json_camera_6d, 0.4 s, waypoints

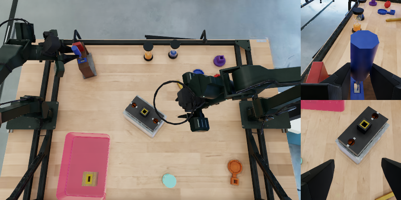R 100 27 712, -58 30 75, -10 -95 31, 54. L -305 -189 867, 83 -10 54, 29 91 -29, 22. Camera 932, -1 -31 -95
{"right": {"position": [0.100, 0.027, 0.712], "rotation": [-0.808, -0.106, -0.580, -0.097, -0.947, 0.308], "gripper": 0.054}, "left": {"position": [-0.305, -0.189, 0.867], "rotation": [0.469, -0.396, -0.790, 0.290, 0.913, -0.286], "gripper": 0.022}}

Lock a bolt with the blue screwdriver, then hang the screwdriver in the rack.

{"right": {"position": [0.100, 0.027, 0.712], "rotation": [-0.808, -0.106, -0.580, -0.097, -0.947, 0.308], "gripper": 0.055}, "left": {"position": [-0.305, -0.187, 0.873], "rotation": [0.470, -0.400, -0.787, 0.292, 0.912, -0.289], "gripper": 0.000}}
